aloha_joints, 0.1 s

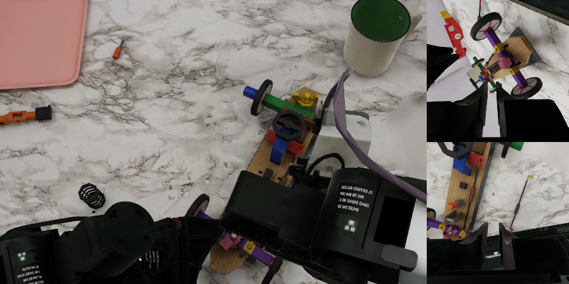R joints 72 81 62 -66 37 75, 152 -104 144, 58 -13 -80, -14 -99 6, 19. L joints -68 52 22 -10 11 105, 122 34 119, 14 -77 -63, -1 63 -78, 13. Camera 1 -1 697, 41 6 -91, 4 -100 -5
[-1.187, 0.905, 0.384, -0.168, 0.183, 1.824, 0.14, 1.252, 1.405, 1.090, -1.160, 0.641, 1.307, 0.22]

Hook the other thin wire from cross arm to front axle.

[-1.187, 0.905, 0.384, -0.168, 0.183, 1.824, 0.14, 1.287, 1.378, 1.120, -1.222, 0.555, 0.830, 0.21]
